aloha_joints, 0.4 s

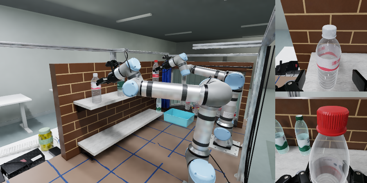R joints 91 -95 84 -144 -86 -2, 641 -205 658, 90 9 -42, 10 -100 0, 61. L joints -64 -84 -92 -32 70 11, 658 437 610, 90 4 -42, 5 -100 -1, 88. Camera -125 1032 774, 61 -76 -22, -78 -62 0
[-1.124, -1.465, -1.610, -0.555, 1.214, 0.183, 1.00, 1.595, -1.650, 1.472, -2.521, -1.495, -0.035, 0.70]

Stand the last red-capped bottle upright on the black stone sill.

[-1.124, -1.465, -1.610, -0.555, 1.214, 0.183, 1.00, 1.382, -1.697, 1.679, -2.671, -1.550, -0.003, 0.25]
